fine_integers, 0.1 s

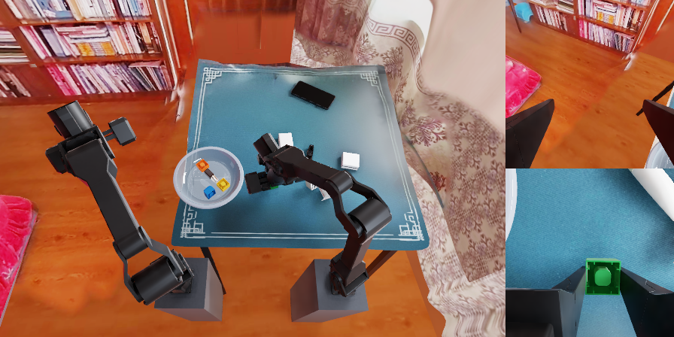R 306 -37 37, 26 8 -96, 28 -96 0, 28. L 294 435 284, 62 44 -65, 56 -83 -2, 86. Camera -146 33 920, 50 0 -87, 1 -100 1
30616,-3653,3743,-30412,-4404,-4178,2838,29420,43458,28363,-25260,-7540,-11561,8600

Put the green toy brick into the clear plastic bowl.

30961,-908,6950,-30148,-4946,-4344,2270,29421,43443,28335,-25259,-7533,-11566,8600
